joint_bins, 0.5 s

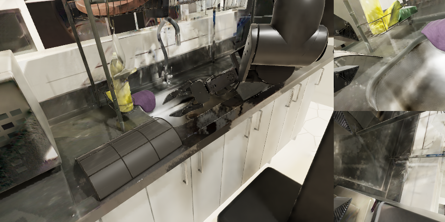R joints 34 -9 -60 -137 -4 39 75, 264 -452 278, 75 30 -60, 38 -93 1, 103. L joints 24 36 -39 -117 -61 89 -5, 249 435 83, 56 69 -45, -55 -10 -83, 46. Camera -272 788 462, 71 -47 -53, -60 -80 -10

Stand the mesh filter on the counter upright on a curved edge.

128 128 128 128 128 128 128 255 129 122 126 147 95 128 107 111
